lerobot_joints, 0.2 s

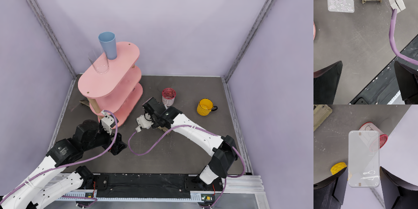R joints 49 93 83 -50 22 -75, 331 -78 196, 57 11 -81, 71 43 55, 54. L joints -40 43 51 -45 10 -10, 160 129 219, 49 -64 -59, -64 -73 25, 88. Camera -108 -36 973, 53 -1 -85, 1 -100 2
{"right_j1.pos": 48.7, "right_j2.pos": 93.1, "right_j3.pos": 82.6, "right_j4.pos": -49.6, "right_j5.pos": 22.2, "right_j6.pos": -74.8, "right_grip.pos": 61, "left_j1.pos": -40.0, "left_j2.pos": 43.0, "left_j3.pos": 50.9, "left_j4.pos": -44.5, "left_j5.pos": 9.9, "left_j6.pos": -10.4, "left_grip.pos": 99}

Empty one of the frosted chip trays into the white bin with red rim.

{"right_j1.pos": 46.8, "right_j2.pos": 87.5, "right_j3.pos": 70.3, "right_j4.pos": -33.2, "right_j5.pos": -3.8, "right_j6.pos": -62.2, "right_grip.pos": 47, "left_j1.pos": -40.3, "left_j2.pos": 42.7, "left_j3.pos": 52.0, "left_j4.pos": -45.2, "left_j5.pos": 10.4, "left_j6.pos": -9.8, "left_grip.pos": 99}
